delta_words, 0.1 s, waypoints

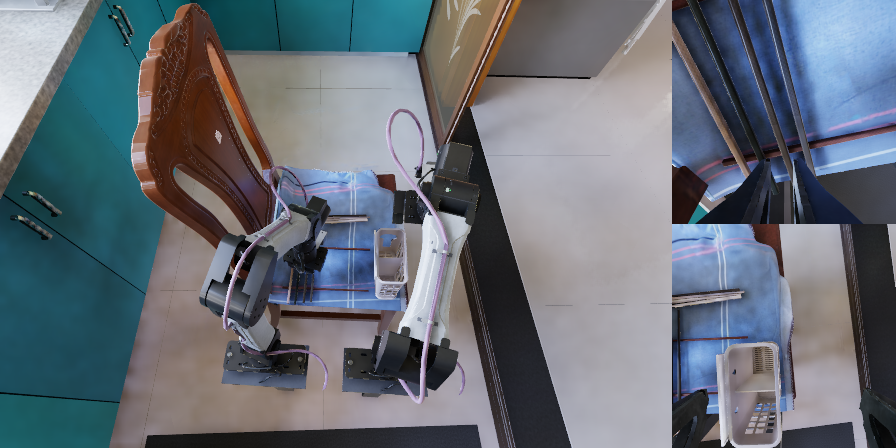R 189 659 411, 4 89 46, 100 0 -8, 90. L -81 905 378, -2 100 -6, 95 0 -30, 13. Camera 970, 0 87 50, 100 0 0

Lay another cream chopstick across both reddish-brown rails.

R right 0 L left 17 down 1 away 52 tipnear 1 cw 24 close 1
